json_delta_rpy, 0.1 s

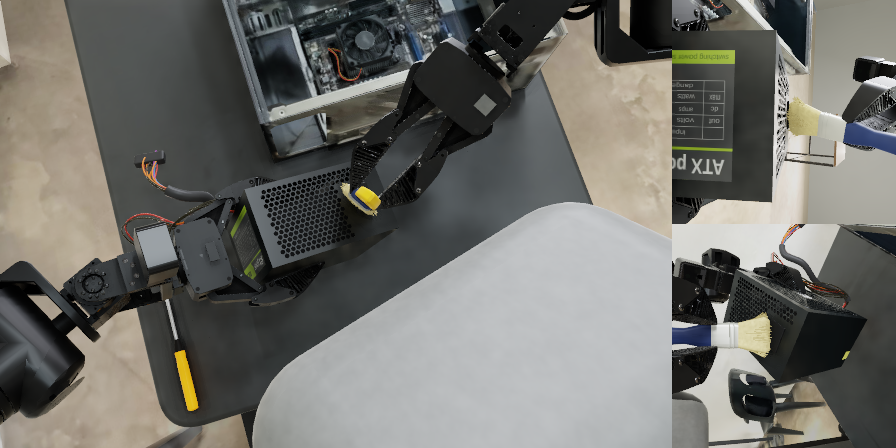R 277 -29 311, -39 74 -55, -83 -54 -15, 20. L 284 29 186, 7 -96 -28, -100 -7 0, 89. Camera 154 41 883, 18 -5 -98, -29 -96 0

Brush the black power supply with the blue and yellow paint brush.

{"right": {"position": {"x": 0.4, "y": -4.2, "z": -1.5}, "grip": 0.00}, "left": {"position": {"x": 0.1, "y": -0.1, "z": 0.4}, "grip": 0.52}}
